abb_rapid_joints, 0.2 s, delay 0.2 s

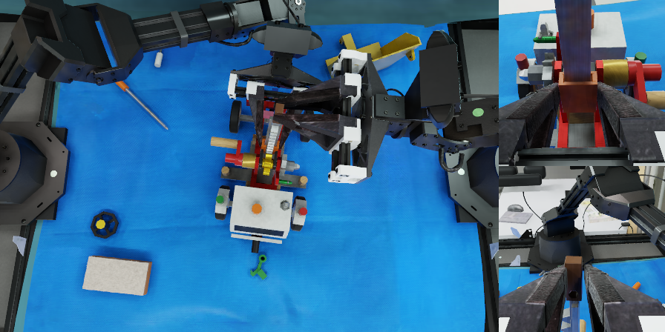R joints 0 -13 47 7 -36 -5, 18 -24 282, 8 100 3, 100 -8 -1, 11. L joints 23 52 -37 -66 115 114, 27 -19 145, -96 12 -26, 13 99 0, 27. Camera -136 20 657, 23 -1 -97, 1 -100 1
T_ROB_R: MoveAbsJ [-0.4,-13.3,47.0,6.9,-36.4,-5.5], vmax, fine, tool0;
T_ROB_R: g_MoveTo 11.2;
T_ROB_L: MoveAbsJ [23.4,52.0,-37.2,-65.7,114.6,113.5], vmax, fine, tool0;
T_ROB_L: g_MoveTo 26.9;

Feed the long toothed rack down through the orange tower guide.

T_ROB_R: g_MoveTo 0.0;
T_ROB_L: MoveAbsJ [23.3,52.0,-37.3,-65.7,114.6,113.5], vmax, fine, tool0;
T_ROB_L: g_MoveTo 38.4;
